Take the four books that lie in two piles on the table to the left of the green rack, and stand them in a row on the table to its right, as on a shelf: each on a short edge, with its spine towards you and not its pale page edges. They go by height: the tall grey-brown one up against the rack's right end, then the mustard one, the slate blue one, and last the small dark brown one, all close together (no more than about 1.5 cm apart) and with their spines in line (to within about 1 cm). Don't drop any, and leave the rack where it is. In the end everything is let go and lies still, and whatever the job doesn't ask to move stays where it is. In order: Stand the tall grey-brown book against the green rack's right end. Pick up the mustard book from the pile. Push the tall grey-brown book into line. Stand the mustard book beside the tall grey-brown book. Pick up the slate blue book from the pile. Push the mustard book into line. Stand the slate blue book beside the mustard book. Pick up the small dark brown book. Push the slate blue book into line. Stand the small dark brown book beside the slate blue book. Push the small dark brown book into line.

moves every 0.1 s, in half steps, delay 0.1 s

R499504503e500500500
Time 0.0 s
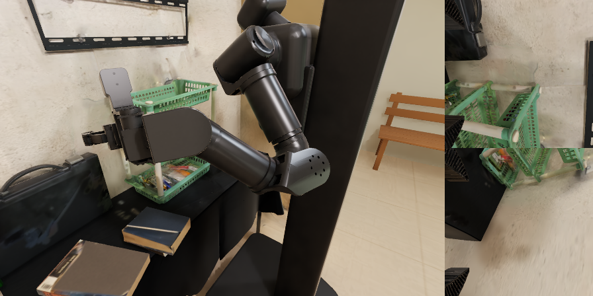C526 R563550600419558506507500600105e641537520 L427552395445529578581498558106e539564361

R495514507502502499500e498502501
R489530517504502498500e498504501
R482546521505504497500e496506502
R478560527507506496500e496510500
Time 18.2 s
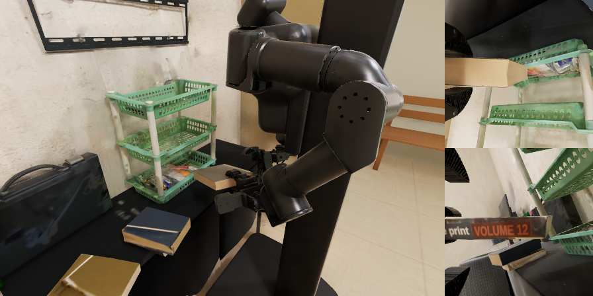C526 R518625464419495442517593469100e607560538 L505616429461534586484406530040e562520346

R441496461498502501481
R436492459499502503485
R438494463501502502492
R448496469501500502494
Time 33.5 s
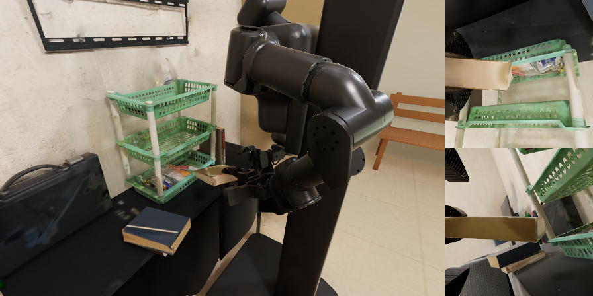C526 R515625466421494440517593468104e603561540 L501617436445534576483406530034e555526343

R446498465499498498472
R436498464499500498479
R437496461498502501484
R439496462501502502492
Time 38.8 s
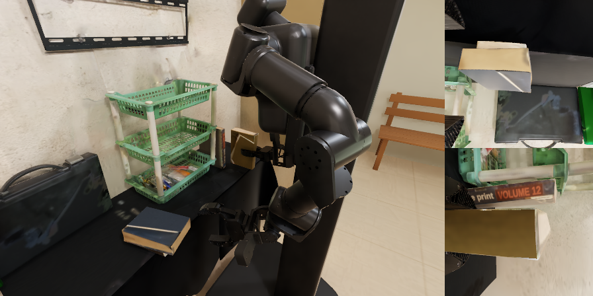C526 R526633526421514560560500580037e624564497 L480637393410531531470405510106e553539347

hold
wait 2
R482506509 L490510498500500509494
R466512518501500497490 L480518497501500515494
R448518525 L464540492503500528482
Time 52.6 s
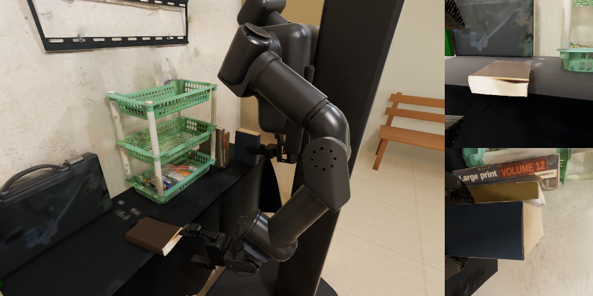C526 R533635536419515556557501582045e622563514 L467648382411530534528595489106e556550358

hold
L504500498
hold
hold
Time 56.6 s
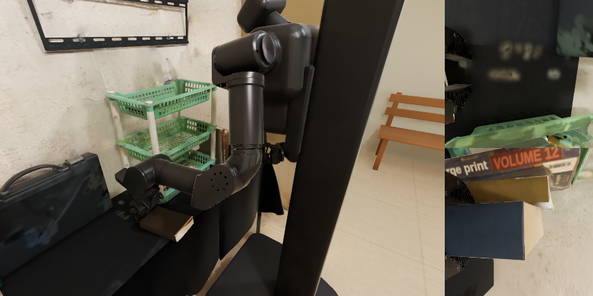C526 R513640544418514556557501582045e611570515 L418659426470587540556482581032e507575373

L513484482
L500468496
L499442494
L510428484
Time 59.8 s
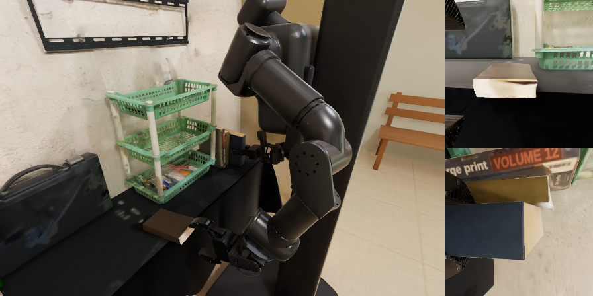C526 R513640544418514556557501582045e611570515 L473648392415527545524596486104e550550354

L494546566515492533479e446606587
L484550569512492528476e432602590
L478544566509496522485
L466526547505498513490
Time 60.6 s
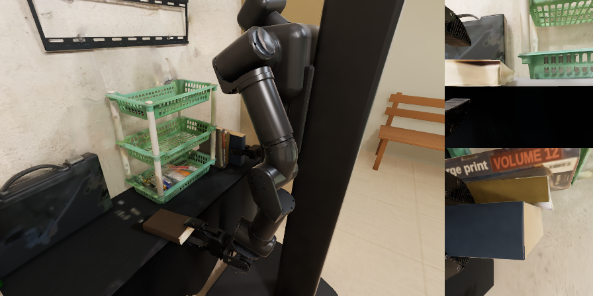C526 R513640544418514556557501582045e611570515 L464659409409501541500600497071e534573376

L492498502e490498489
L502498508
L503498505
L502498504
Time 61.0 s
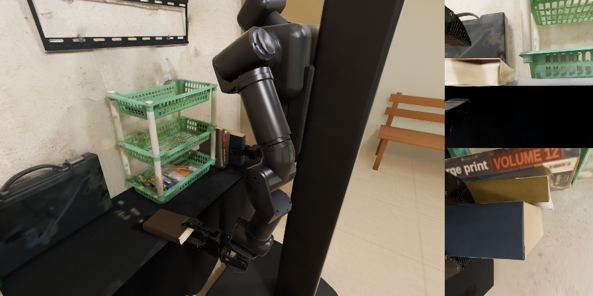C526 R513640544418514556557501582045e611570515 L462659409409501541500600497071e533574375

hold
hold
hold
R500500500500502500517 L499500503500500500460
R500500500500502500517 L497500504500500500460
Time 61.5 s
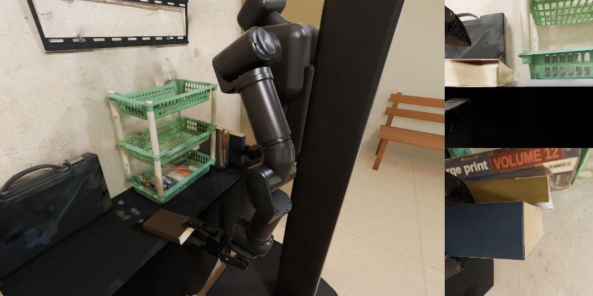C526 R513640544418514556557501582045e611570515 L462659410409501541499600497066e533574375

R500500500500500500515 L498500501500500500460
R502502504499500498507 L498500501500500500460
R520508492 L498500501500500500465
R535514477 L498498501500500500465
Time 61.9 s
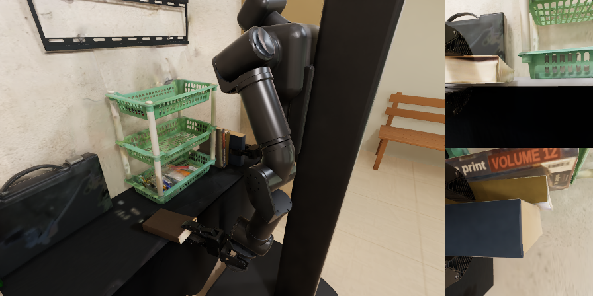C526 R513640544418514556557501582061e611570514 L462659410409501541500600497037e533573375

R566528459 L505490497501500502465
R583534448 L514480493
R580550454497500495472 L524468485e516478462
R565558468495498491472 L527462483500500504490e518474457
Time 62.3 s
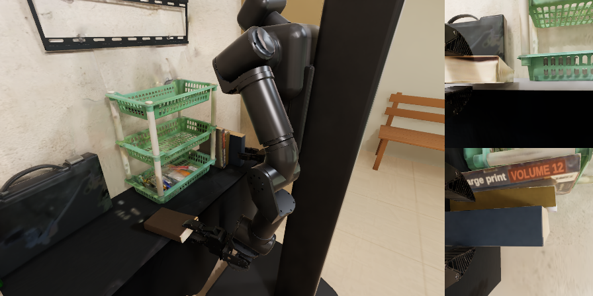C526 R525644536418514556556502583058e611571509 L464657409409501540500600497037e535572373

R534554487495496491460 L528468492
R512548501495494491460 L522476495
R497524504497496495469 L508484494
R498506501499500498485 L501492497
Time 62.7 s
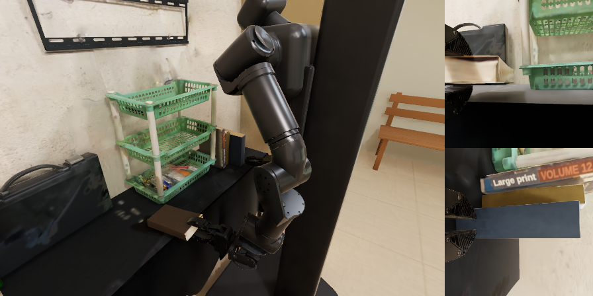C526 R531654534418520553554501584007e607574504 L469652407409500541498600498037e538568367

L496496500
L495496498
L496496497
L497498499
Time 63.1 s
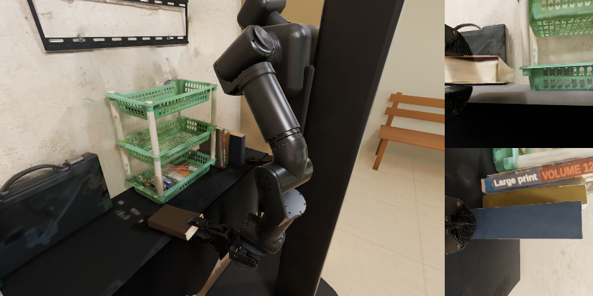C526 R531654534418520553554501584000e607574504 L469651407409499541498600497037e539567367

hold
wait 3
R488502506 L499488489500498496490
R474502516 L495476478497496490490
R459496521 L494452454493494481490
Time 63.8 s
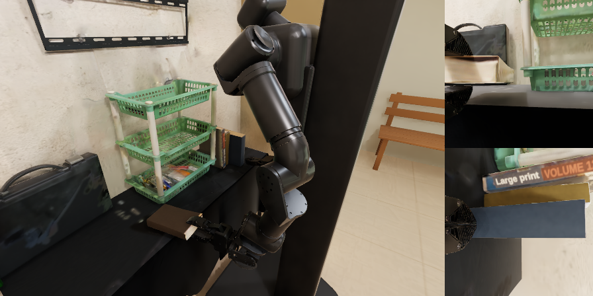C526 R530655534418521553555501584000e607574504 L469650406408501540500600497037e540564363

R456494528 L495434439492490475490
R454496529 L496410419490484464490
R449494531 L497398407489480456490e522330396
R449492531 L500392405489478454490e511318413
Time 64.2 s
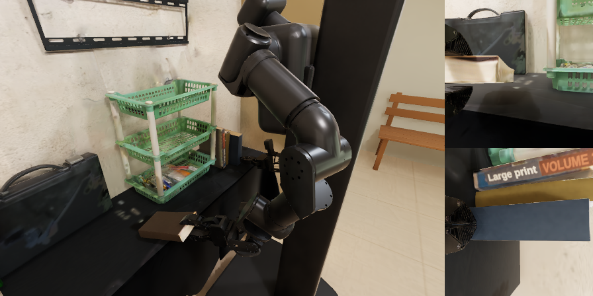C526 R522655539418522553555501584000e605575507 L467637391408525530524597491037e547543347

R451492532 L505398414489476449490
R458492528 L508408421491472448490
R465494523 L509416427493472452490
R473494518 L518432439496470453490
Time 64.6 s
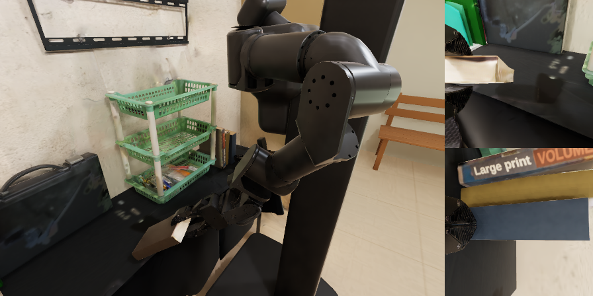C526 R515655543418521553555502584000e602575510 L467619373420560510559580493037e549509336

R479494516 L522442443497470452490
R485494510 L526450450501468454490
R490494507 L527452448502466456490
R510490497501498502514 L529458451506464459490
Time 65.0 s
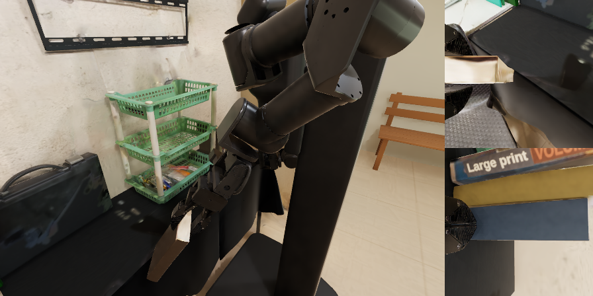C526 R512655545418521553555502584000e601575511 L474609362447585494584553511036e551489339

R527486486501498502507 L523460454506462461490
R552476462505496497540 L518466461512462462490
R563466440509490495540 L511470469514462466490
R545444413520474492540 L505478475516458469490e480548474
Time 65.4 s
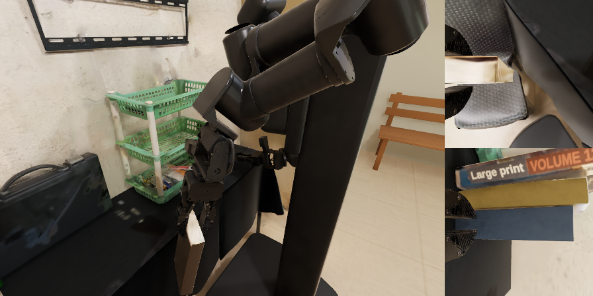C526 R518651540417520552552499585023e607572513 L481603354480597491589522540036e555488342

R521428394532460488540 L501484481518456470490e464556465
R507416384542452489540 L498490501522458473490
R504418374549448490540 L498498514523454475490
R499432372552448496535 L502504539525452478490
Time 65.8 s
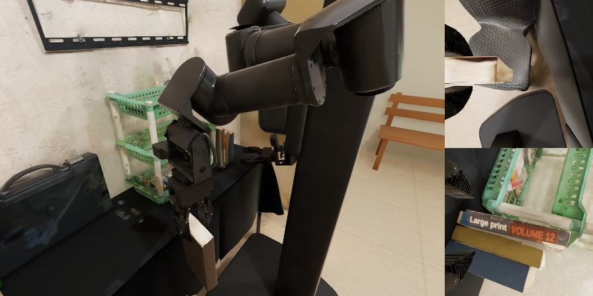C526 R522637516406517529524470593076e621561521 L484601352504600502573495568036e549501336

R496444371554448499522 L505508554527452482490
R491458374556450504511 L510512576531452486490
R486464374557452506500 L515514585531450486490
R482472383556456512500 L519512592536446486490
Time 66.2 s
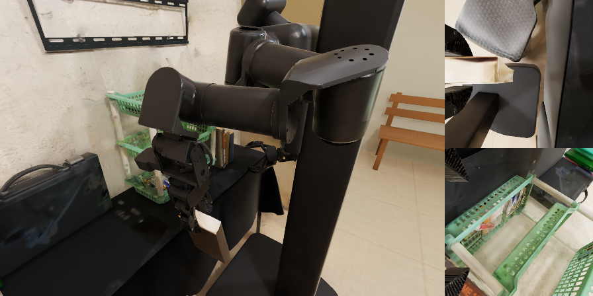C526 R521627489401511497491434574105e626555526 L487603363513597523546474585036e545518335

R481474390553458515500 L522512608542440485490
R479486412544466515500 L525516625548436488490
R478488428534472514500 L525518629549440490490
R484494452523482510500 L520520629550450496490e573498550
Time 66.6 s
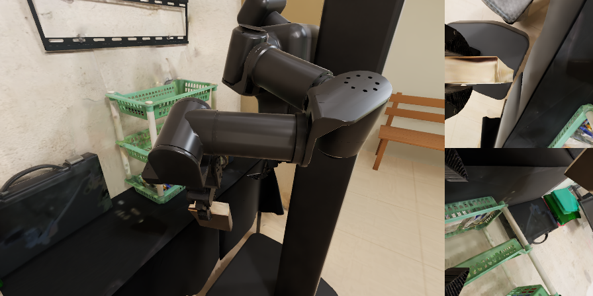C526 R518623467404507472482411541105e624557525 L491607382506587549511450586036e551526341

R489494470515488508500 L520522625547456500490e576486555
R494500485509494504500 L536522634547460500490
R496500497 L527522646550460505490
L516518656548464511490e531464520
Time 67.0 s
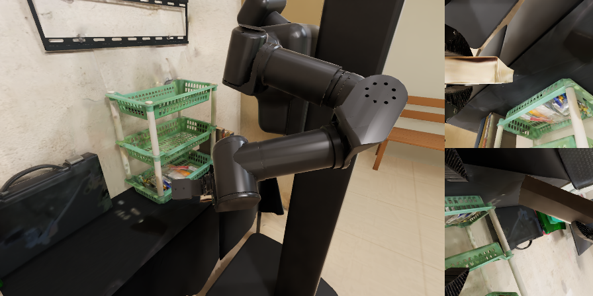C526 R516622461406505466483406531105e623558524 L493613406484567572487426566036e566528353

L532520652545468508490e514482510
L533518632539476506490
L525512613533482507490
L509506579523486506490e495528507
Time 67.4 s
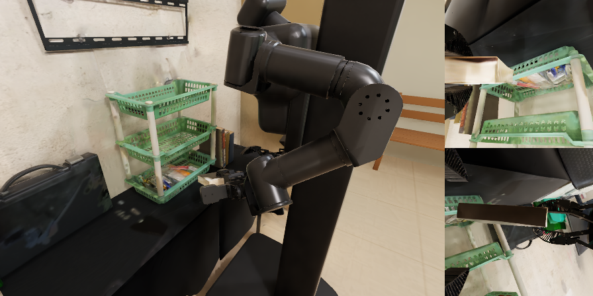C526 R516622461406505466483406531105e623559524 L497618432463544582483410541036e571527358

L509500556518490504490e490522498
L506496529511496503490
L503492514507500501490
L498492505
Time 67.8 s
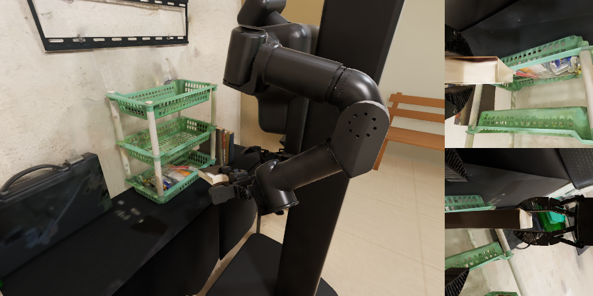C526 R516622461406505466484406531105e623559524 L498620441457537583484407533036e570531359

L498492505
L500490504
L498490505
L499494503
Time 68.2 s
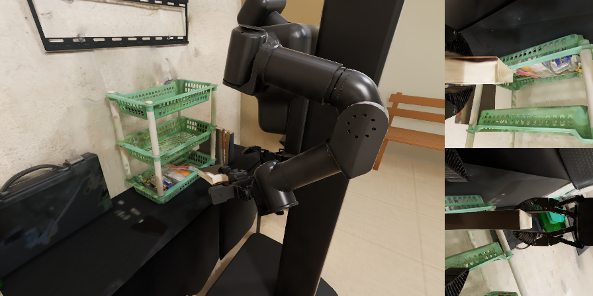C526 R516622462406505466484406531105e623559524 L498620441457536583484407532036e570531359

L499494503
hold
hold
hold
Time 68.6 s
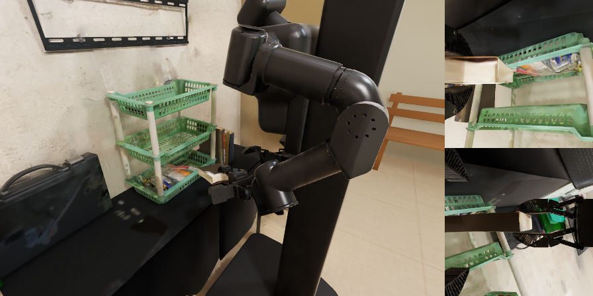C526 R516622462406505466484406531105e623559524 L498619441457535583484406531036e570531359

hold
R478504498500500500483
R459506494500500500483
R437504488501500502471
R428504483501500502479
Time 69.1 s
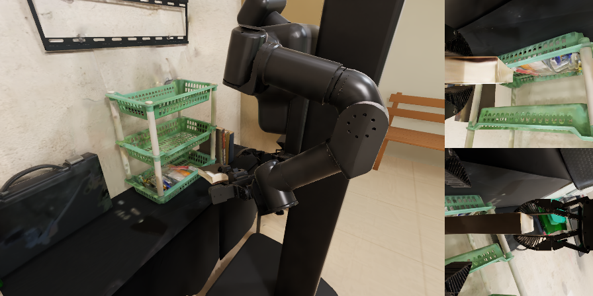C526 R511624461406506465483406530090e620561522 L498619441457535583484406531036e570531359

R426502480499500503484
R432500477498500501492
R444500479500500500494
R452498482
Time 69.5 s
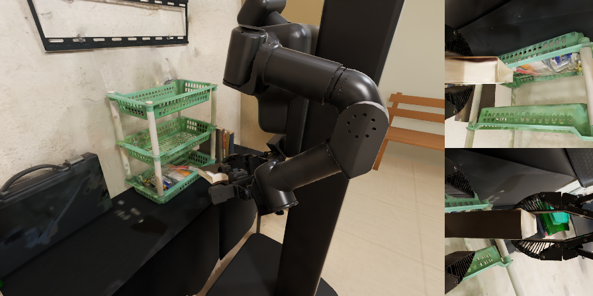C526 R497624457406505466484406530070e614568517 L498619441457535583484406531036e570531359

R472502490500500500460
R486500494500500500460
R496502497500500500460
R499500498500500500460
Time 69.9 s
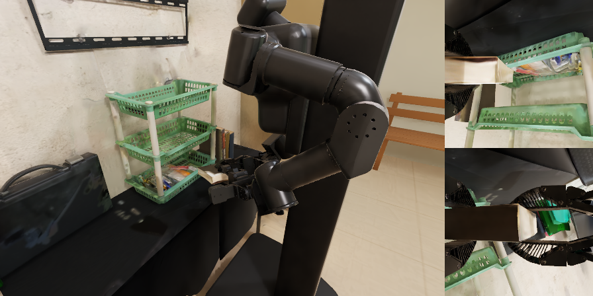C526 R492624455406505466484406530038e610570515 L498619441457535583484406531036e570531359

R499500498500500500464
R499500498500500500464
R499500498500500500464
hold
L502500499500500500529
L502500499500500500529
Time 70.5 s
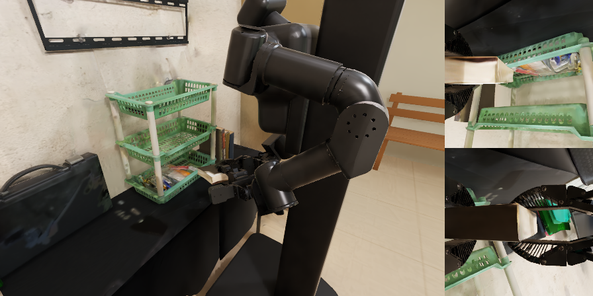C526 R492624455406505466484406530037e610570515 L498619441457535583484406531037e569531358

L502502499499500498525e478494471
R498494501 L503506494497500499510e470492459
R498492501 L516500478
R500494500 L520492465
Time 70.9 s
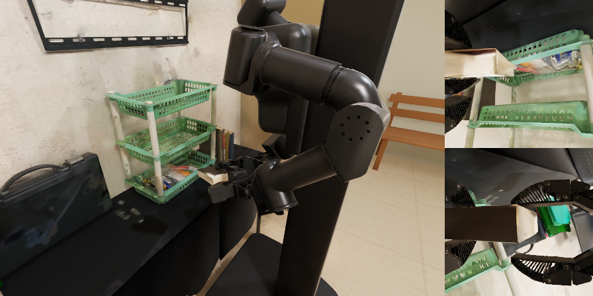C526 R492625455406506466483406530036e610570515 L498618441457534584485406530063e566529354

R510496511495502498490 L520484431497498499511e469440444
R520498521489504497490 L521474406497498499511e453422432
R539502540483508493490 L515480395496502497531
R552502552477512491490 L496486394497500499526
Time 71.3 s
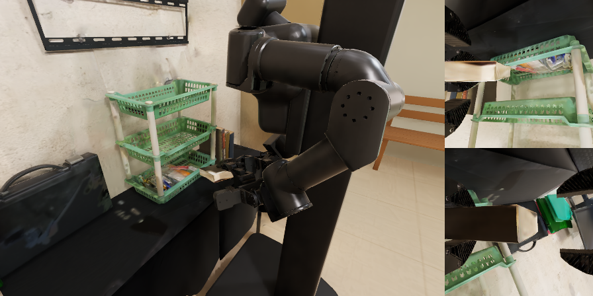C526 R495624458405505468483408536036e612569516 L502613428457533584484406529075e563519346

R570506574469518489490 L488494416496500500527
R579506587461522486490 L492500441495500498516e461472468
R588512603459526486490 L494500471497500499508e466484473
R589512609455528487490 L498506488
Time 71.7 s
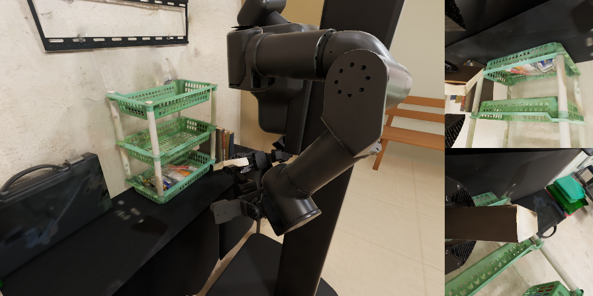C526 R508625474402506481484422560036e620561522 L501611414457534584484406530104e557511341

R589520614454530490490 L498504496
R586520617452534491490 L496504497
R576522620453536493490 L496504497
R569524624453538497490 L496504497
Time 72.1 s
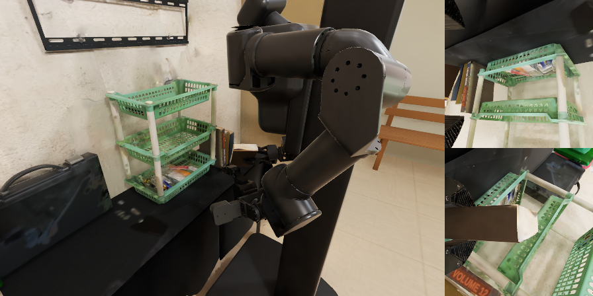C526 R525627498400508503498450586036e625555527 L501611413457535584484406530106e556510340

R551526629456540503490 L499504498
R536530634457542504490 L499504498e486498490
R519526623461540507490 Le486498491
R511526612466536509490
